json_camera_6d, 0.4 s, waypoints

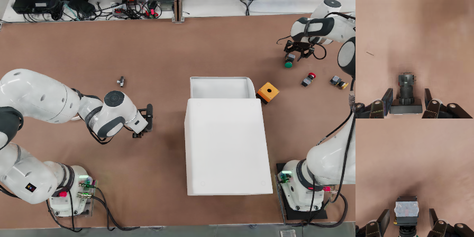R 652 -345 1197, 2 38 92, 91 38 -18, 62. L -184 55 1061, 13 35 93, 3 93 -36, 50. Camera 1038, -2 -36 -93
{"right": {"position": [0.652, -0.345, 1.197], "rotation": [0.415, -0.845, 0.338, 0.910, 0.377, -0.175], "gripper": 0.062}, "left": {"position": [-0.184, 0.055, 1.061], "rotation": [0.991, -0.070, -0.113, 0.025, 0.934, -0.356], "gripper": 0.050}}

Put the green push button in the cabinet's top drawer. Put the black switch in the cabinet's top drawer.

{"right": {"position": [0.651, -0.348, 1.200], "rotation": [0.413, -0.851, 0.325, 0.910, 0.378, -0.167], "gripper": 0.062}, "left": {"position": [-0.177, 0.055, 1.073], "rotation": [0.991, -0.080, -0.104, 0.038, 0.931, -0.362], "gripper": 0.050}}
